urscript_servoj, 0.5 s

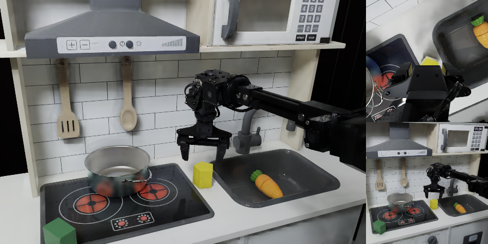R joints 5 12 -9 -9 74 36, 382 8 65, 23 -13 -96, -49 -87 0, 51. Camera -99 289 356, 83 -41 -38, -42 -90 4
servoj([0.0853, 0.2170, -0.1486, -0.1623, 1.2882, 0.6288])
rq_move(3)

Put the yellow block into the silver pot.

servoj([0.0880, 0.2358, -0.0815, -0.1798, 1.2210, 0.6536])
rq_move(0)
